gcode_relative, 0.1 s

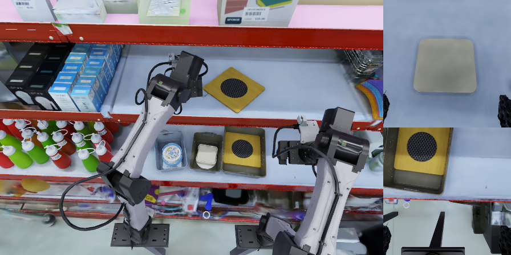R 192 -275 310, 42 1 -91, -1 -100 -2, 94. L 414 87 383, 77 8 -63, 10 -99 0, 93. Camera -134 39 930, 56 1 -83, 1 -100 0

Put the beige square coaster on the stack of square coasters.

T2 G91 G1 X3.3 Y-0.1 Z-0.6 A0.0 B0.0 C0.0 S93.5
